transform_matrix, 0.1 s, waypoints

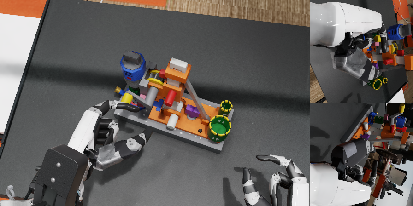R 275 -166 160, 64 77 3, 74 -62 25, 23, tips 10 86 182, 0 123 182, -11 82 116, -28 85 117, -46 87 119. L 311 21 197, 54 -82 -21, -78 -58 25, 39, tips 6 -73 186, -4 -131 181, -16 -84 118, -33 -83 117, -51 -87 118. Camera 93 -33 765, 40 6 -91, 14 -99 0
right matrix: -0.213 0.740 0.638 0.275 0.140 -0.624 0.769 -0.166 0.967 0.253 0.029 0.160; gripper: 0.023; thumb: 0.010 0.086 0.182; index: 0.000 0.123 0.182; middle: -0.011 0.082 0.116; ring: -0.028 0.085 0.117; little: -0.046 0.087 0.119
left matrix: 0.325 -0.778 0.537 0.311 -0.032 -0.577 -0.816 0.021 0.945 0.248 -0.212 0.197; gripper: 0.039; thumb: 0.006 -0.073 0.186; index: -0.004 -0.131 0.181; middle: -0.016 -0.084 0.118; ring: -0.033 -0.083 0.117; little: -0.051 -0.087 0.118

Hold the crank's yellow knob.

right matrix: -0.213 0.740 0.638 0.274 0.139 -0.623 0.770 -0.165 0.967 0.253 0.030 0.160; gripper: 0.030; thumb: 0.010 0.087 0.182; index: 0.000 0.122 0.181
left matrix: 0.376 -0.727 0.575 0.308 0.103 -0.584 -0.805 0.024 0.921 0.361 -0.145 0.202; gripper: 0.036
